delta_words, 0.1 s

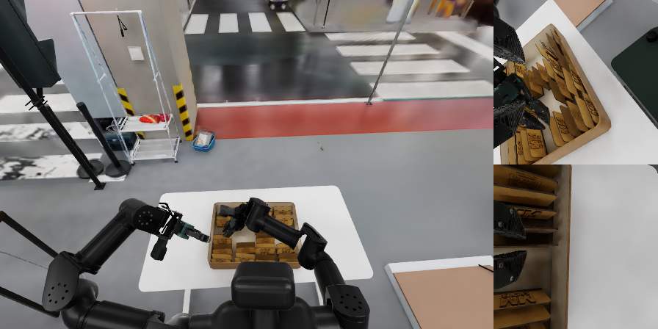R -129 1150 592, -53 85 -2, -3 0 100, 16. L -181 930 458, 54 83 15, -74 38 56, 49. Camera 1249, -1 72 69, 100 1 0

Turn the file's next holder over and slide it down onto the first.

R down 17 near 1 tipaway 0 close 2 L left 3 down 2 away 1 tipnear 3 ccw 7 tipright 6 open 1
